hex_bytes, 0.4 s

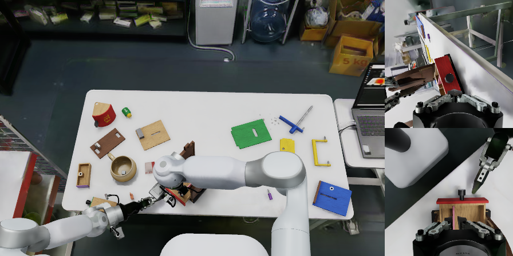R -69 1247 369, 7 99 8, -75 1 67, 12. L -135 1302 366, 86 26 43, -34 93 12, 0. Camera 1338, -2 89 46, 100 2 0

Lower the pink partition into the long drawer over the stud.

800800800800800800DD67A07DE91E800800800FFF
